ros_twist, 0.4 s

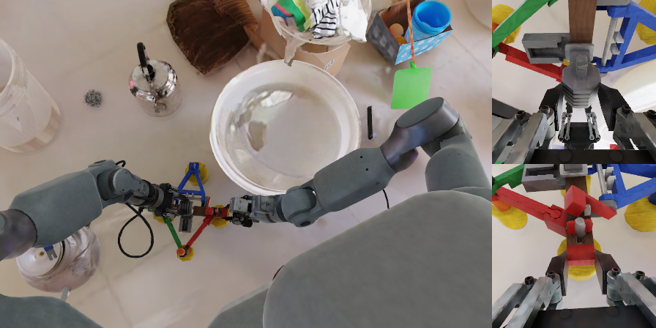R 316 44 103, 37 60 -71, 86 -51 2, 28. L 368 139 176, -23 -42 -88, 86 -51 2, 36. Camera 110 68 1198, 28 -14 -95, -44 -90 0

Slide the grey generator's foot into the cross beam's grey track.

right_twist: {linear: {x: 0.000, y: 0.000, z: 0.000}, angular: {x: 0.00, y: 0.00, z: 0.00}}
right_gripper: {position: 0.000}
left_twist: {linear: {x: -0.014, y: 0.008, z: -0.006}, angular: {x: 0.00, y: 0.00, z: 0.00}}
left_gripper: {position: 0.000}
